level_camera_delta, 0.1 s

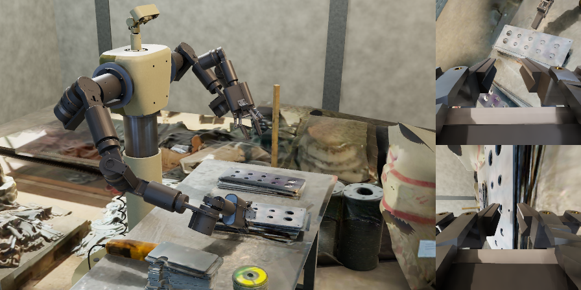R 110 815 1497, 37 56 74, -14 82 -55, 28. L 133 601 1760, 35 81 -47, -94 27 -22, 38. Camera 900, 0 34 94, 100 0 0

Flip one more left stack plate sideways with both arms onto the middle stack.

R501501511500500501501 L497501499500500500502
